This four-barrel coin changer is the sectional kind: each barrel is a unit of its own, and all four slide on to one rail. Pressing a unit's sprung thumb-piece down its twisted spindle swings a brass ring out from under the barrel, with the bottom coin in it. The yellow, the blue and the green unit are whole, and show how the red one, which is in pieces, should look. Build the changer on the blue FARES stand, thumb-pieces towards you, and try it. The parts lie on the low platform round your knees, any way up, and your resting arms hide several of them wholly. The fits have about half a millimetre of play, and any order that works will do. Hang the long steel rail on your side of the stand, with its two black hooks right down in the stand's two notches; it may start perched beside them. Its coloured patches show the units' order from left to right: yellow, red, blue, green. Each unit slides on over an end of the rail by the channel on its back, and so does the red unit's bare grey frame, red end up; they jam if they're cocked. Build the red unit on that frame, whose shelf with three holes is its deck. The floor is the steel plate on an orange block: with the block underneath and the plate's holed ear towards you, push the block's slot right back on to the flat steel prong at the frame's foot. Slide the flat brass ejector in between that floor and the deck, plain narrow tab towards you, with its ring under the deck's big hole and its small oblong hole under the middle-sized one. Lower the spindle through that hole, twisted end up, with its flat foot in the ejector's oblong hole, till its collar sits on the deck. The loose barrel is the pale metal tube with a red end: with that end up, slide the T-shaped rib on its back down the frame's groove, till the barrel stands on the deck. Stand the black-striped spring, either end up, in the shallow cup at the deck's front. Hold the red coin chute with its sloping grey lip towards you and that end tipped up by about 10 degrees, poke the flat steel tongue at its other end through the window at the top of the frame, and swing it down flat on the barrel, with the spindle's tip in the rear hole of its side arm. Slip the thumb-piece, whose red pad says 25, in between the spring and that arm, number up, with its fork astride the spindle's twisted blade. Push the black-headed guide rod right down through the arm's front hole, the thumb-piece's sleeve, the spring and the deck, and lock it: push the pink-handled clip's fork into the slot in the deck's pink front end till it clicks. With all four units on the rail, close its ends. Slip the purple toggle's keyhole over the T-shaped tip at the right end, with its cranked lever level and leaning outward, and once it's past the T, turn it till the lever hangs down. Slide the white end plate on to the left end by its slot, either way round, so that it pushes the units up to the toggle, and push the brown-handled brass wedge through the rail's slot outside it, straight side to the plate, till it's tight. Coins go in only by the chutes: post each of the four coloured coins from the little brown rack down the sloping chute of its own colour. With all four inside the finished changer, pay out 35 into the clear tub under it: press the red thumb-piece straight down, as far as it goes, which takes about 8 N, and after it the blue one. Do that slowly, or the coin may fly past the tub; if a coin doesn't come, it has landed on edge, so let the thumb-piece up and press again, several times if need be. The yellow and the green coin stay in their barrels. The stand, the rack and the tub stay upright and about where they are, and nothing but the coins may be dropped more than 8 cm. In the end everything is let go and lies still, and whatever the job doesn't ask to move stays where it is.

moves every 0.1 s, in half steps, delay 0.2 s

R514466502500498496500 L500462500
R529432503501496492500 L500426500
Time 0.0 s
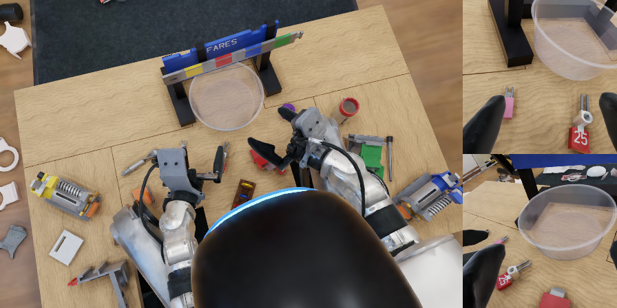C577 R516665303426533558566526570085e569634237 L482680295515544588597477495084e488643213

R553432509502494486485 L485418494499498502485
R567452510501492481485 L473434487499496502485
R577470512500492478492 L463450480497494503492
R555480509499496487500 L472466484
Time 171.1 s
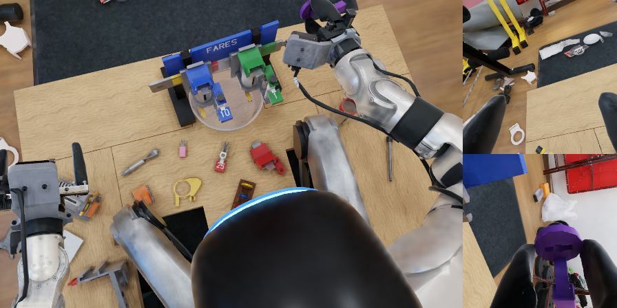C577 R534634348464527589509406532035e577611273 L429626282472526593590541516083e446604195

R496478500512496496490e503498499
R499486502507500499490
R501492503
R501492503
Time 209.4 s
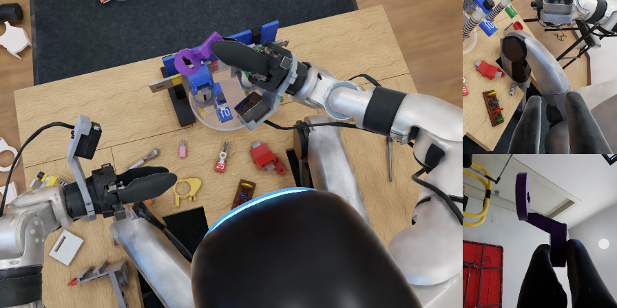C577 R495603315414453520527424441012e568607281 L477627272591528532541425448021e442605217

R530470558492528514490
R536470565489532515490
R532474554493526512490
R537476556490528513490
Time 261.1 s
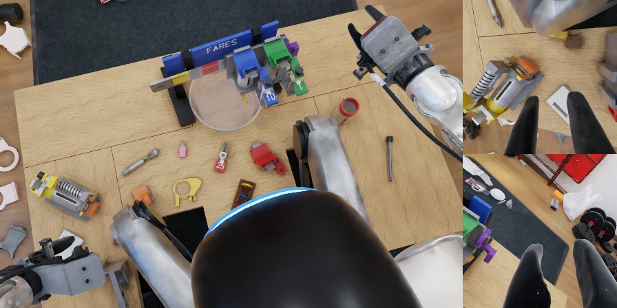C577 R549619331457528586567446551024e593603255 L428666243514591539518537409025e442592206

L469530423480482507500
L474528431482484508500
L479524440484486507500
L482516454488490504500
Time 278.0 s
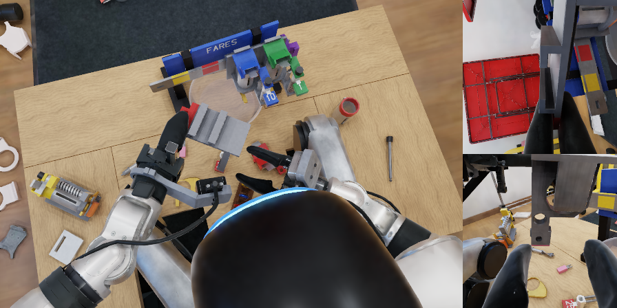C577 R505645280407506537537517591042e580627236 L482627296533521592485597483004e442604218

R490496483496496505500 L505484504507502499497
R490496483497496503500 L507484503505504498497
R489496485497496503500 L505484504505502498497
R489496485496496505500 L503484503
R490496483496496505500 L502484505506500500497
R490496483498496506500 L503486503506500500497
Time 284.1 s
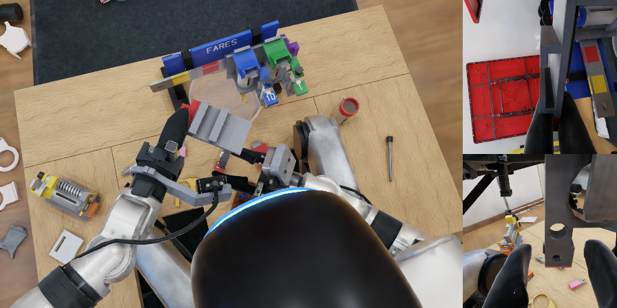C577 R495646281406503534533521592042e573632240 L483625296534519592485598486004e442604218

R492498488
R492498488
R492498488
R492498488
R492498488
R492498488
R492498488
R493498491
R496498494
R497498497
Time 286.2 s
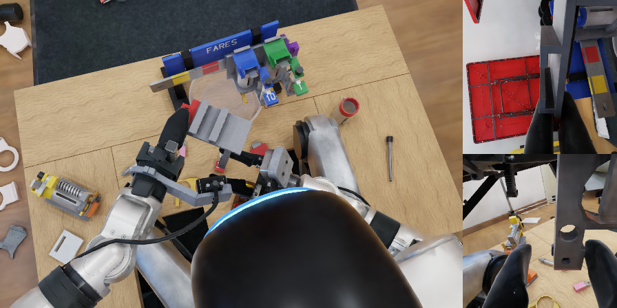C577 R494645281405502533532521592042e573632240 L483625296534519592485598486004e442604218

R502502505
R504502506
R505502504
R503502503
R503502503
R503502503
R503502503
R503502503
R503502503
R503502503
R503502503
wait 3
R500500500500500500460
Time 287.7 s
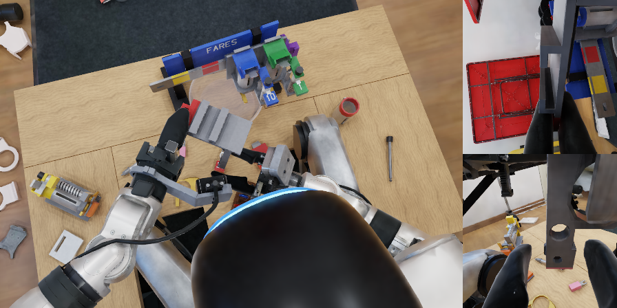C577 R494645281406502533533520592042e573632240 L483625296534519592485598486004e442604218

R500500500500500500460
R500500500500500500473
R501500503500500500480
R499500502500500500480
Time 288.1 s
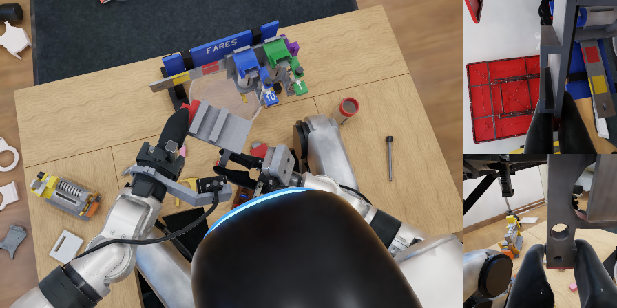C577 R494645281405502533532520593021e573632241 L483625296534518592485598486004e442604218

R500500500500500500480
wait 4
L502498501
L502494501502500501497
L502496501502500501516
L502496501503500499516
L502498501501500498511
hold
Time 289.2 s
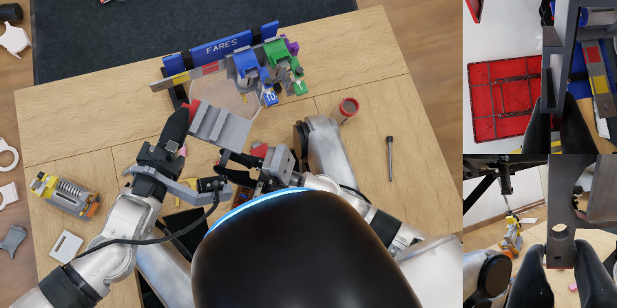C577 R494646281406502533533520592021e573632241 L483624296535517592486598487016e442604218

hold
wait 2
L493500484
L489498474
L489496469
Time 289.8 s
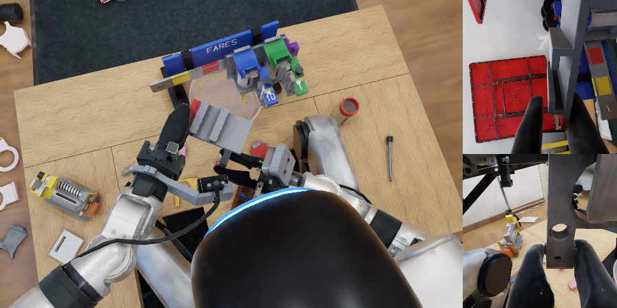C577 R494646281406502533533520592021e573632241 L483624296535517592486598487018e442603217

L497498481
L498500484
L496500483
L492500482
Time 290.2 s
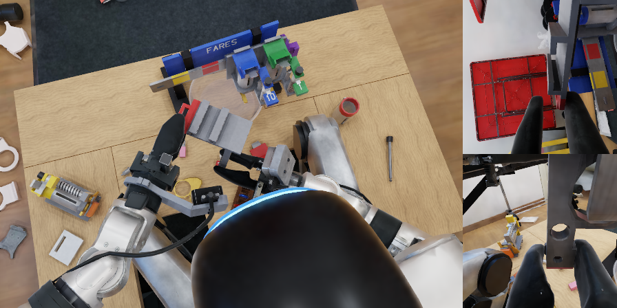C577 R494646281406502533532520593021e573632241 L481623292535517592486598488018e441600214

L494500482
L494502482
L494502482
L495504487
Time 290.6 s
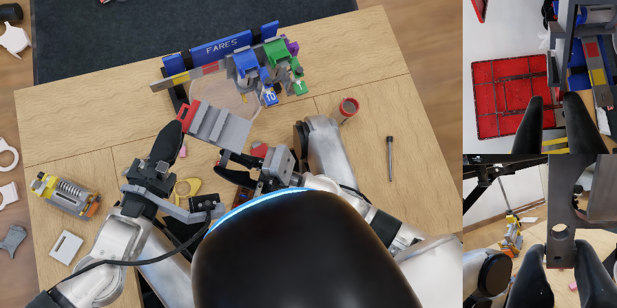C577 R494646281405502533532520593021e573632241 L480622289535517592485598488018e441597211

L499504493
L500506496
L497506497
L496506498
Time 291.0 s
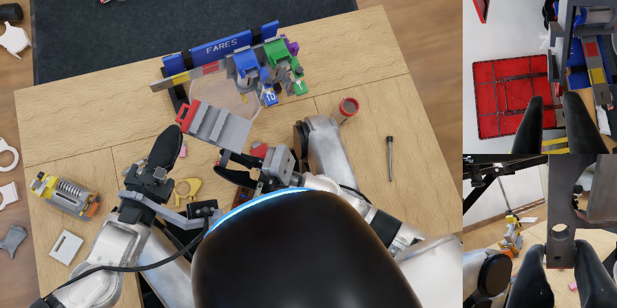C577 R494646281406502533532520593021e573632241 L480622288535516592486598488018e441596210

L496506498
L496506498
L496506498
L496508498
R496520500487490495490 L496508498
R491538501476480490490 L496506498
R494550500467476486490 L496508498
R498550499462476487490 L496508498
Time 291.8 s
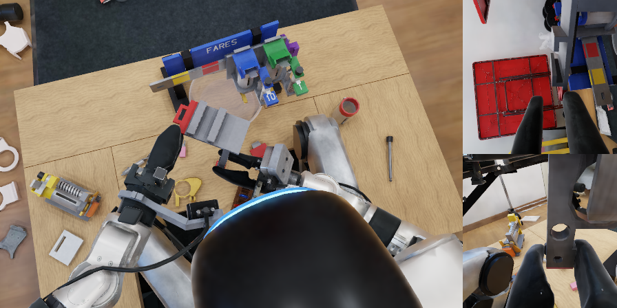C577 R493648281404506527527523593021e573632243 L480622288535516592486598488018e441596210

R501540498461476489490 L496508498
R503530497460476492490 L496508498
R505518498459478494490 L496508498
R505510498458478498490 L496508498
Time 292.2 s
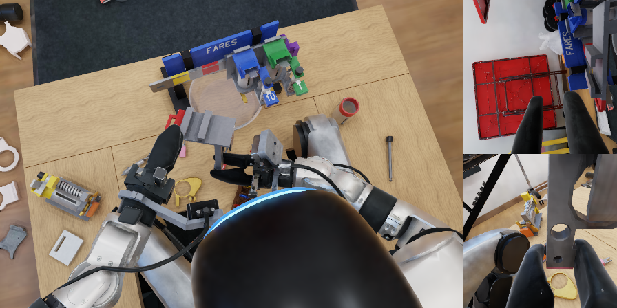C577 R492655280402517506513544589021e571631251 L480622288535516592486598488018e441596210

R507496499459480500490 L496508498
R507488499458480502490 L496508498
R508472501458480507490 L496508498
R507462505459482511490 L496508498
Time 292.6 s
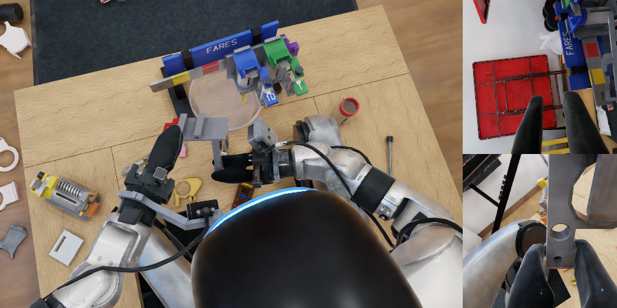C577 R492654278402516488501564577021e570629258 L480622288535516592486598488018e441596210

R506450507460482514490 L496506498
R504440506461482516490 L496504498
R500428504463482522490 L496504498
R497420503465482527490 L496504498
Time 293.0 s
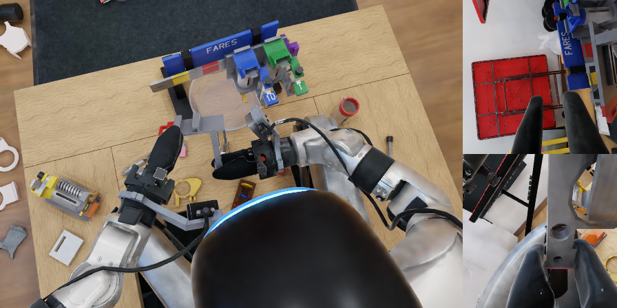C577 R492648278404506474488578561021e568628263 L480622288535517592486598488018e441596210

R495412502468480530490
R495408502472480532490
R498436506481488520490
R501466509491496511490
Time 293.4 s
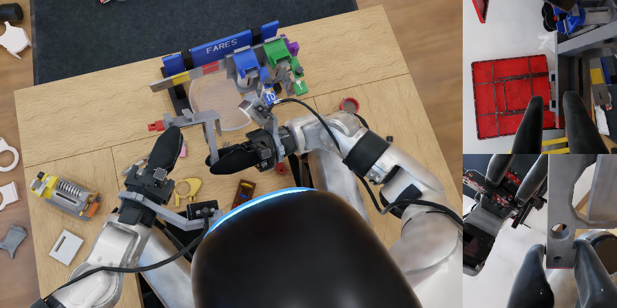C577 R491634276409485462469585543021e565626267 L480622288535517592486598487018e441596210

R503484510496502505490
R502486512
R502486512
R502488512
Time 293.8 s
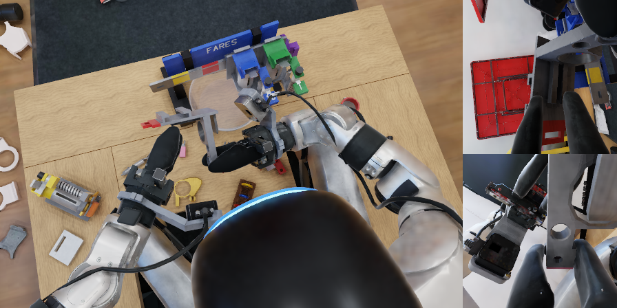C577 R491631276410481461465585538021e564625269 L480623287535517592486598487018e441596210

R502488512
R502488512
R502488512
R502488512
R502488512
R501490509
R500494506
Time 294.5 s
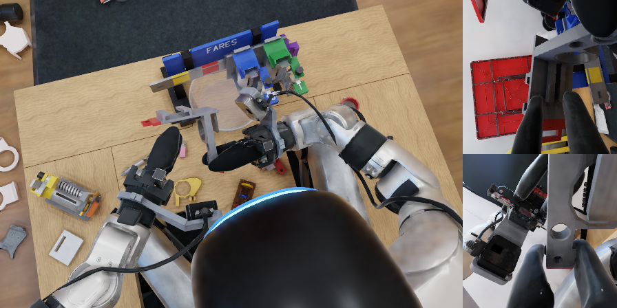C577 R491631276410480461464585538021e564625269 L480623287535517592486598487018e441596210

R500498504
hold
hold
hold
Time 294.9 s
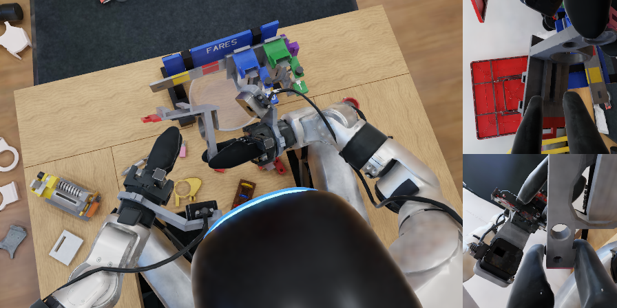C577 R491630277410479462464585538021e564625269 L480623287535517592486598487018e441596210

hold
L502500501499500502540
L502500501499500502540
L502500501500500500539
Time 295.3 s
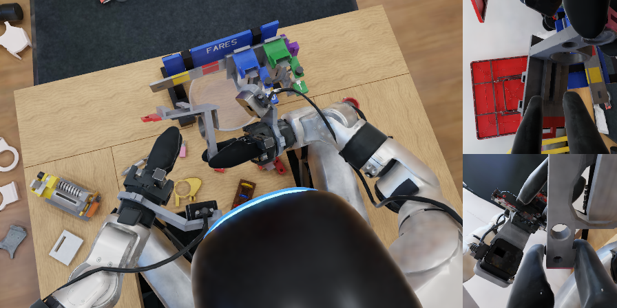C577 R491630277410479462464585538021e564625269 L480623287535517592486598487031e441596210

L503496499500502500521
L504496500500502500509
L502496501
L504496502
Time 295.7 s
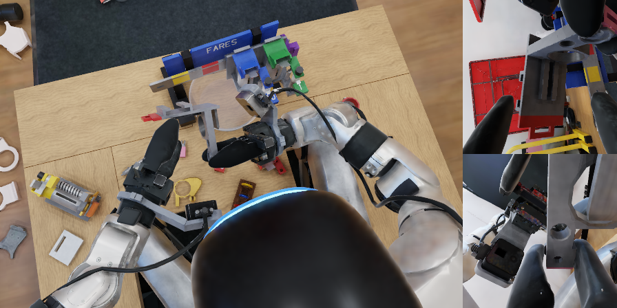C577 R491630277410479462464585538021e564625269 L479623287534518592485598486070e441596210

L504496502
L503496503
L504496502
L502496501
L501496503
L501496503
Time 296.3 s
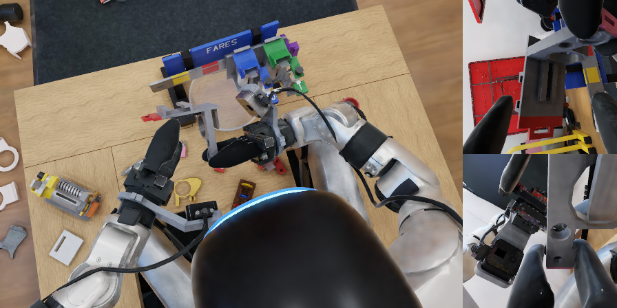C577 R491630277410479462464585539021e564625269 L480623287535518592485598486070e441596210

L501496503
L501496503
L501496503
L502496501
L500496500
hold
L503500499497500497500e500498500
L505506493488502493500e502494496
L511514485474506485500e501486492
L519512475462512476500e503480488
L528504468459516468500e503476486
L536488465462518465500e503476486
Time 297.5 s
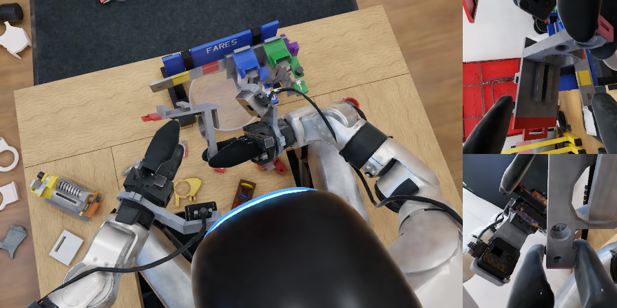C577 R491630277410479462464585539021e564625269 L481625285539527588492596474070e442594209

L539478464466520467500e505478487
L536470469475518470500e505482489
L525474480485512479500e503488493
L513486490492506488500e502496496
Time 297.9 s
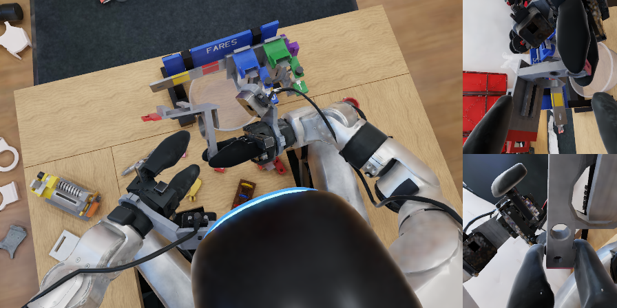C577 R491630277410479462464585539021e564625269 L487622279554536576505589455070e442590207

L503496497
hold
hold
hold
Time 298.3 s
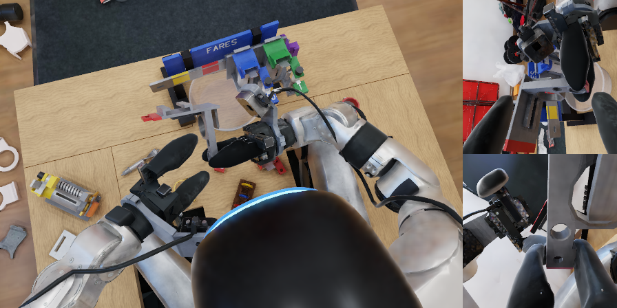C577 R491630277410479462464585539021e564625269 L489620278558535574508587452070e443589206

hold
L497502501497498497500e500500500
L499504502492496493500e499504502
L501508503485494483500e498510504
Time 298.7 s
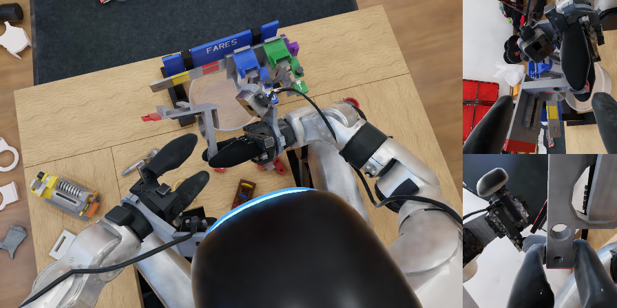C577 R491630277410479462464585539021e564625269 L489620278558535574508587451070e442589206

L500512504476490473500e498516506
L500514506471486466500e498520506
L502514505464484457500e498524506
L505514504460484451500e498528504
